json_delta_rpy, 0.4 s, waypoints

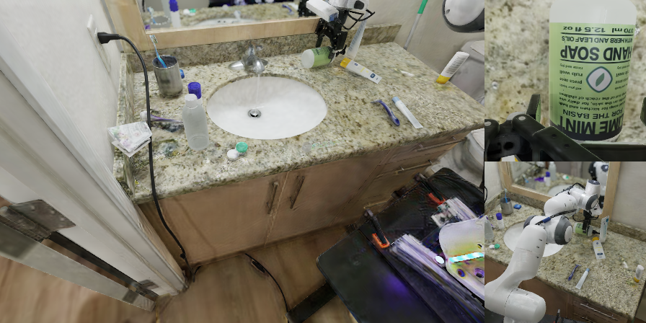R 750 -191 43, -1 6 -100, 98 -18 -2, 88. Camera 144 570 509, 51 -34 -79, -52 -86 3

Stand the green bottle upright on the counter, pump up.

{"arm": {"position": {"x": 4.5, "y": 6.3, "z": -11.2}, "rotation": {"roll": 0.7, "pitch": -1.7, "yaw": -0.1}}}
